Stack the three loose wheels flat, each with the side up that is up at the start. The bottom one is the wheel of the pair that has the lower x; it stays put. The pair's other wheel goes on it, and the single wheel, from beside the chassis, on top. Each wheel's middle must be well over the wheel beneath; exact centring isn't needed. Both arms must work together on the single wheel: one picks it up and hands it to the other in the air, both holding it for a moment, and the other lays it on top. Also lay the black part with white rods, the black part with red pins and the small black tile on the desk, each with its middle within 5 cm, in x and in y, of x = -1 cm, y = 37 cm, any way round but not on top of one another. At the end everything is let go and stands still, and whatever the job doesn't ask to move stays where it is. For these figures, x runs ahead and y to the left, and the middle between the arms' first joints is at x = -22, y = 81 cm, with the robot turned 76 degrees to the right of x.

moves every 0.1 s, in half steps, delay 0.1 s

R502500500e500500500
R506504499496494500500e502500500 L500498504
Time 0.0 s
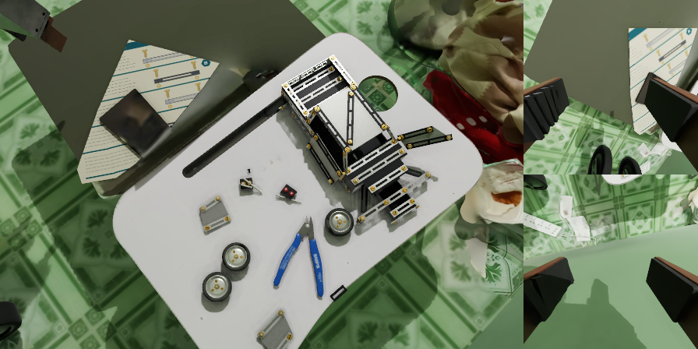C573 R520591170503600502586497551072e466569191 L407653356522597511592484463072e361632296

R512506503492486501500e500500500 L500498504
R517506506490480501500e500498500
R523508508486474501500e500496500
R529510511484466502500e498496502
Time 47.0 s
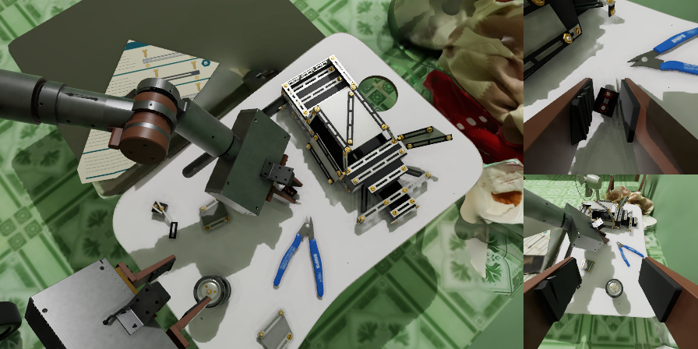C573 R477630254556564553569500428056e478529179 L513676294564573475464500407023e388607308

L500500500500500500487
L500500500500500500487
L492456499
L482412500
L488444501
L498488500
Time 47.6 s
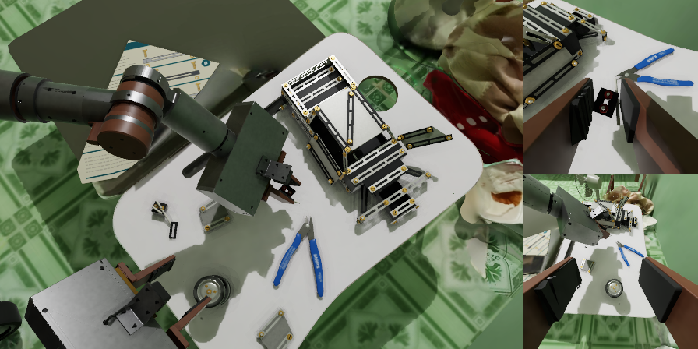C573 R477630254556564553569500428056e478529179 L511664291565572474463500407023e386610308

Le499500510
Le499498510
hold
hold
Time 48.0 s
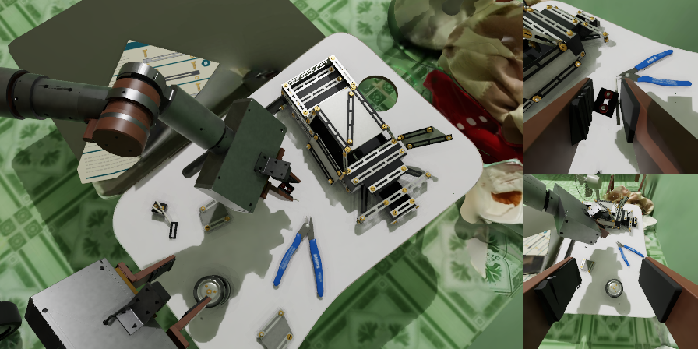C573 R477630254556564553569500428056e478529179 L511665292564572475463500407023e385611309

hold
L496500500e496504504
L486502497500504500490e487514507
L469506491500508500490e475528511
L452508487500510500490e461540512
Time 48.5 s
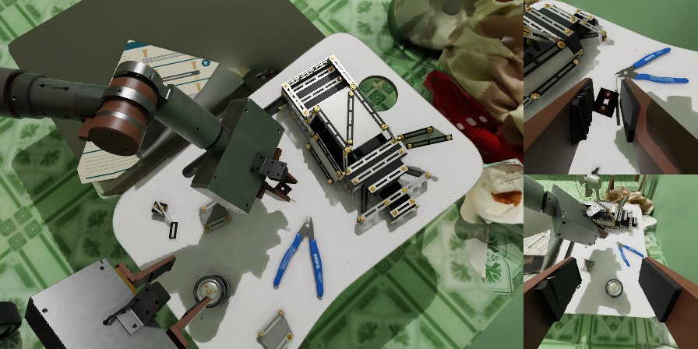C573 R477630254556564553569500428056e478529179 L508665291564572473461500408023e382615311

L438506480500514500490e451548515
L421508476498518502490e442552518
L407506472498520500490e434554519
L396504467500522500490e425556518
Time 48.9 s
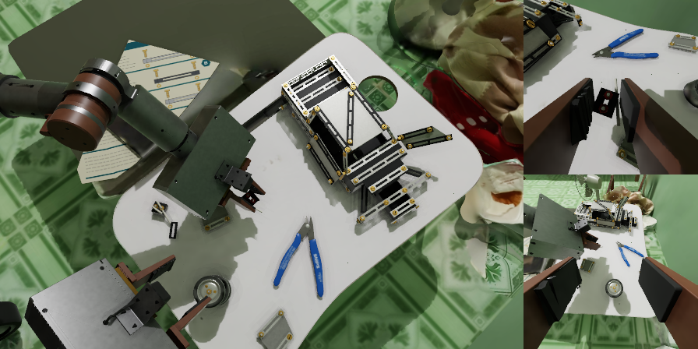C573 R477631254556564553569500428056e478529179 L491665286559572464449499414023e370625314

L387504462502524500490e423550516
L383498460500524500490e421546516
L383498462500524500490e425538514
L392494465500522500490e433532511
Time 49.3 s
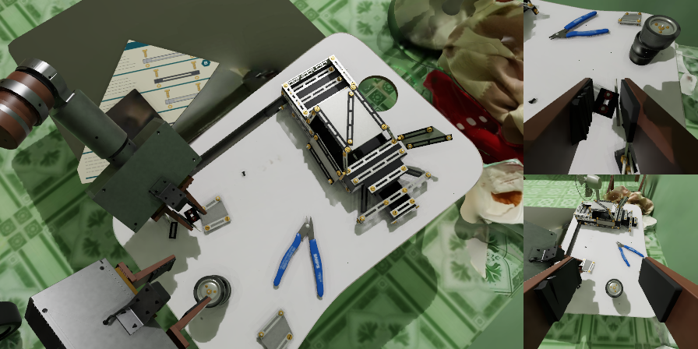C573 R477631254556564553569500428056e478529179 L467664278552572454434500425023e355634317

L408492469500518500490e445524508
L429492477500514500490e456516507
L458496484500510500490e476508505
L483500494e490502503
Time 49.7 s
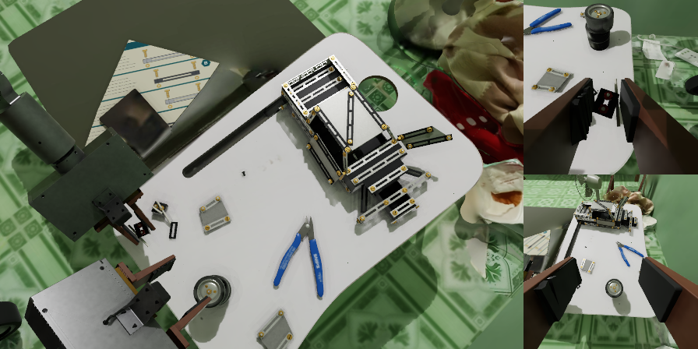C573 R477631254556564553569500428056e478529179 L451663273547572449426500432023e345639319

L496500498
hold
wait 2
L500510498
L500520498
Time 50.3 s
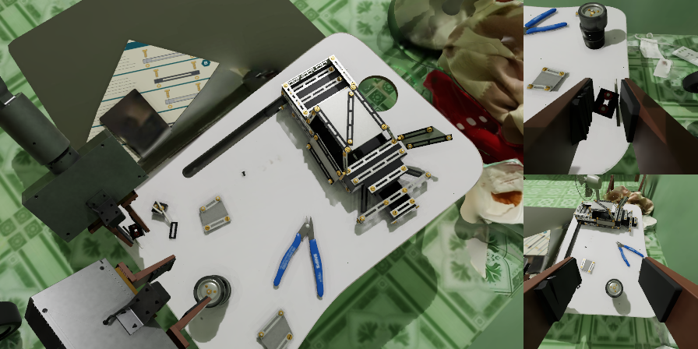C573 R477631254556564553569500428056e478529179 L451664273547572449426500433023e344639319

L500524498
L500524498
L498524500
L498524500
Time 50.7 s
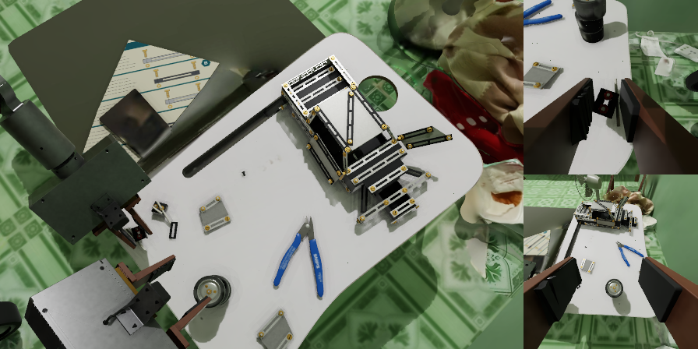C573 R477631254556564553569500428056e478529179 L451669273546572449426500433023e343640318

L500524500
L500522500
L500516500
L498514500
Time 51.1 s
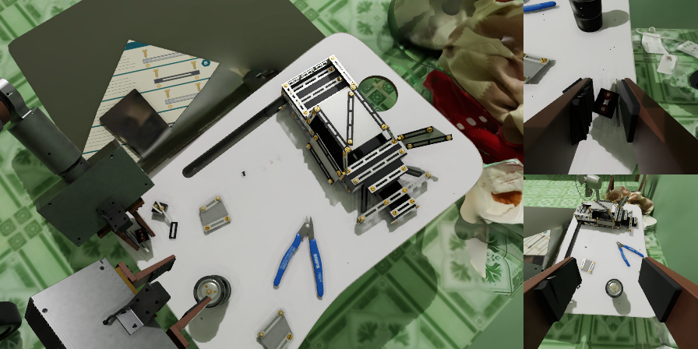C573 R477631254556564553569500428056e478529179 L451673273546572449426500433023e342640318

L498508500498500500514
L500502498498500500514
L500500500500500500505
hold
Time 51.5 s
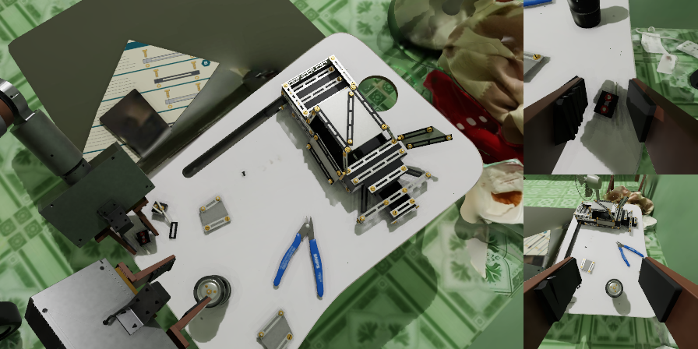C573 R477631254556564553569500428056e478529179 L450674272546572448426500433036e341640318

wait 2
L500472500
L500444500
L489426513500500500523
L475418529500500500523
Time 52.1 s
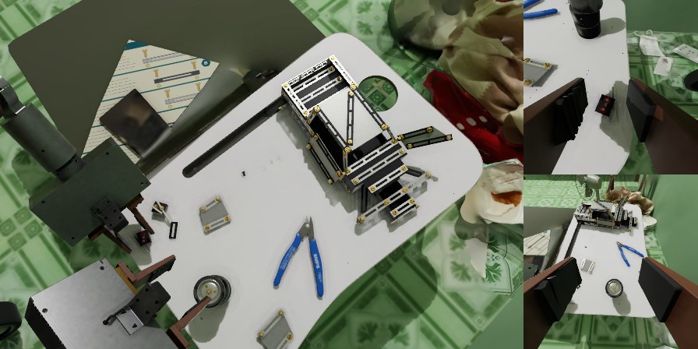C573 R477631254556564553569500428056e478529179 L449665273545572448425499433054e343639320

L472418535500500498505
L472418535
L486454522
L501490506
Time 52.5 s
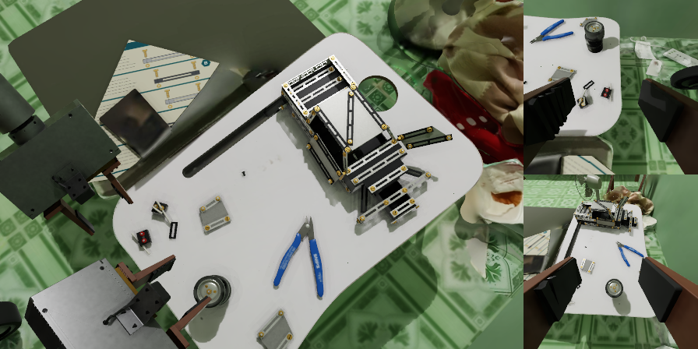C573 R477631254556564553569500428056e478529179 L444649280547572448426500433060e343637325

hold
hold
hold
hold
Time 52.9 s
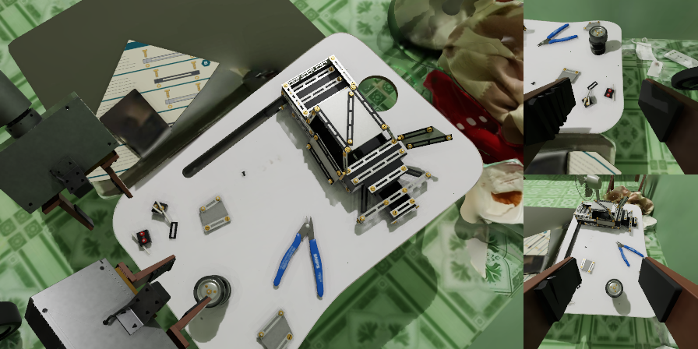C573 R477631254556564553569500428056e478529179 L444649280547572448426500433060e344637326

hold
hold
hold
hold
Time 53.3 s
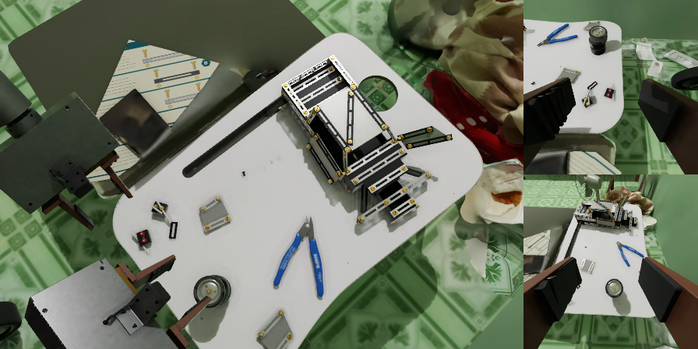C573 R477631254556564553569500428056e478529179 L444649280547572448426500433060e344637326

hold
hold
hold
hold
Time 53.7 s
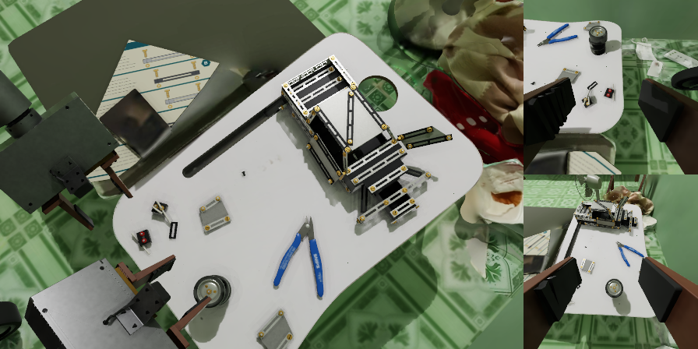C573 R477631254556564553569500428056e478529179 L444649280547572448426500433060e344637326

done
